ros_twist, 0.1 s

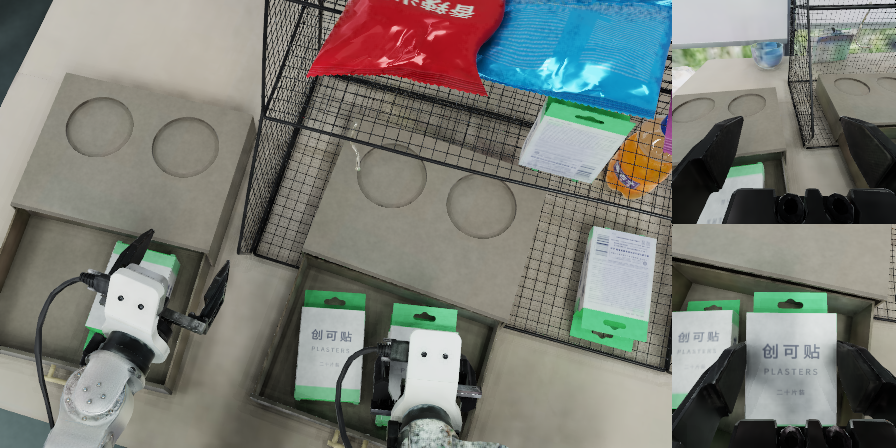R 267 -27 59, 71 12 -69, 16 -99 0, 72. L 292 231 140, 97 -13 -21, -13 -99 -1, 81. Camera 73 16 934, 34 9 -94, 26 -97 0

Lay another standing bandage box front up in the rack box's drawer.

right_twist: {linear: {x: 0.001, y: 0.003, z: -0.005}, angular: {x: 0.00, y: 0.00, z: 0.00}}
right_gripper: {position: 0.066}
left_twist: {linear: {x: 0.000, y: 0.000, z: 0.000}, angular: {x: 0.00, y: 0.00, z: 0.00}}
left_gripper: {position: 0.082}
